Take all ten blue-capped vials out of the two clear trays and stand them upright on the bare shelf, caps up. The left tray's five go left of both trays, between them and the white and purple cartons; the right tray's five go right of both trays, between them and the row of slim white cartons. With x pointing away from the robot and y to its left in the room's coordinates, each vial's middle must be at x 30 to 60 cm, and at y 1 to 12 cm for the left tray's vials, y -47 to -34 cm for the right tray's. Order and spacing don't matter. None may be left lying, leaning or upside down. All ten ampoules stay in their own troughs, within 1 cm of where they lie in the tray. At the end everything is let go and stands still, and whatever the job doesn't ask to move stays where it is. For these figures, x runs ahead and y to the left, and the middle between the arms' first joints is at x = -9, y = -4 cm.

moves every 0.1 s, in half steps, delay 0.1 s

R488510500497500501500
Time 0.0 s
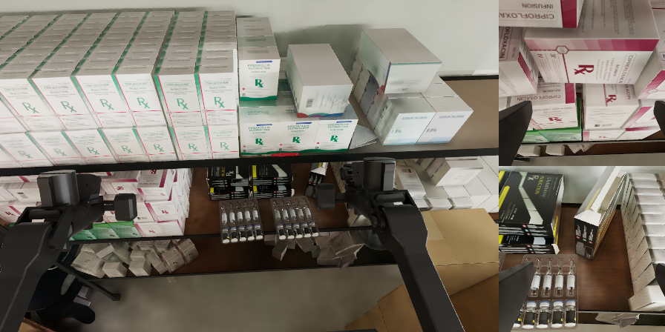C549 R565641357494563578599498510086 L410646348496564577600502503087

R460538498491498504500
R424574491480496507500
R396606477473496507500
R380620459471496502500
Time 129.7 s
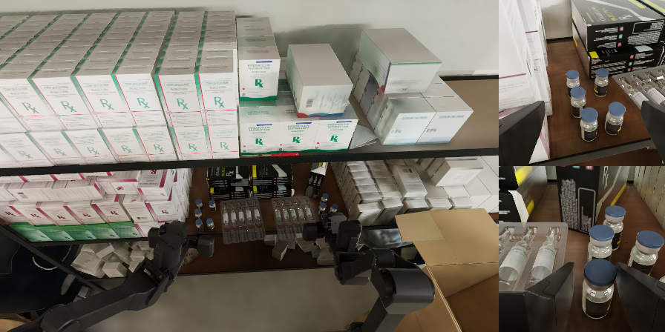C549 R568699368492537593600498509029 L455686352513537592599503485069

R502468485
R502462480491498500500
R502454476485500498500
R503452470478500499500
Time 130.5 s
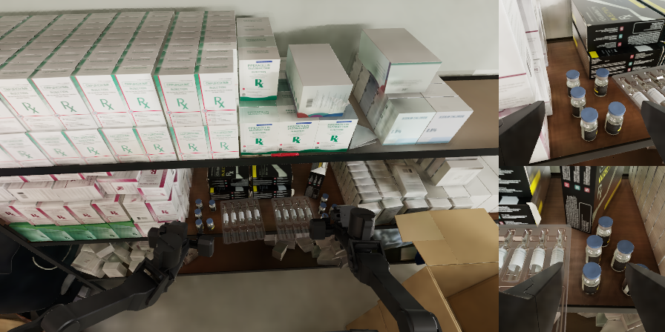C549 R568682358492555583600499510055 L455686352513537592599503485069

R501490494
hold
hold
hold
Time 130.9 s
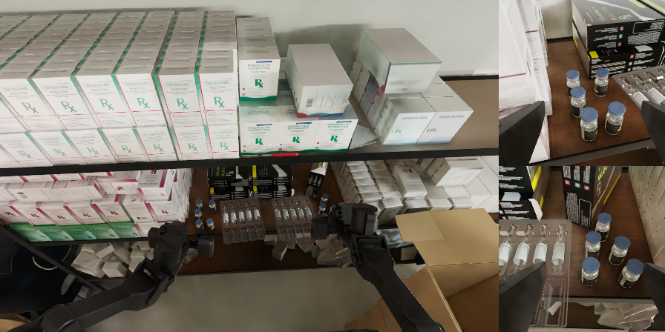C549 R569680357493558581600499510069 L455686352513537592599503485069

hold
hold
hold
hold
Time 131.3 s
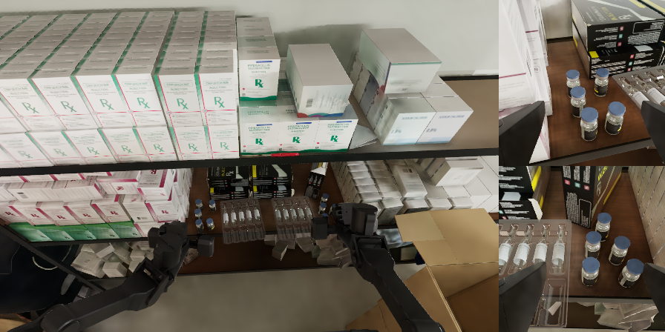C549 R569680357493558581600499510069 L455686352513537592599503485069

hold
hold
hold
hold
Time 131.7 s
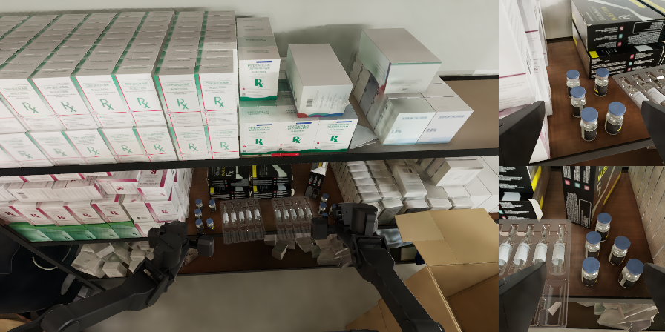C549 R569680357493558581600499510069 L455686352513537592599503485069

hold
hold
hold
hold
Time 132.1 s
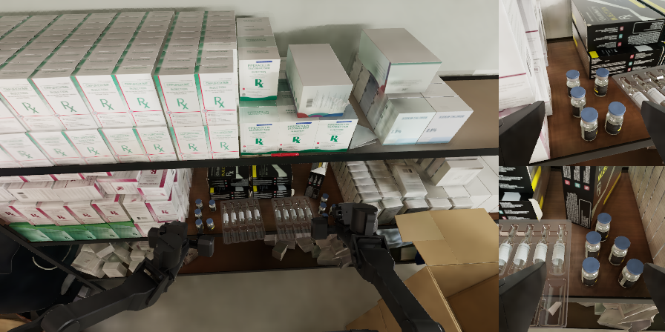C549 R569680357493558581600499510069 L455686352513537592599503485069

done
